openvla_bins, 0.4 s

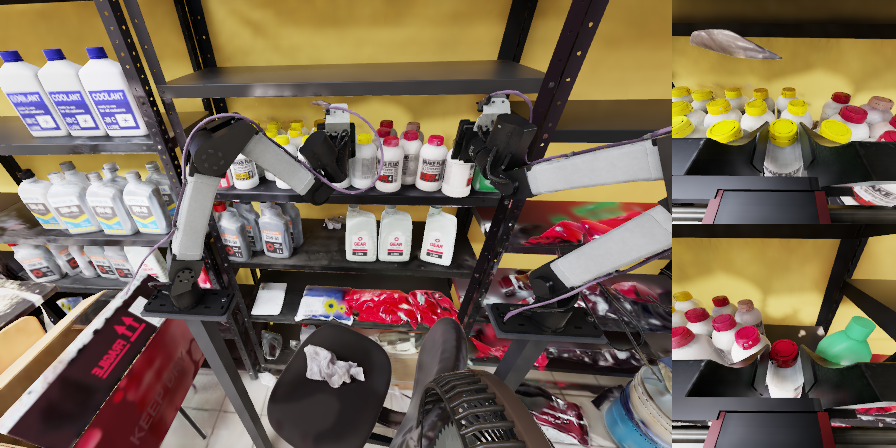R 345 -220 771, 3 -68 73, 100 -1 -5, 47. L 6 -252 837, 3 -81 59, 100 -1 -6, 46. Camera 443, -3 -81 -59

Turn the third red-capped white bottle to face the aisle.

130 127 130 127 176 164 81 128 126 128 125 125 131 83
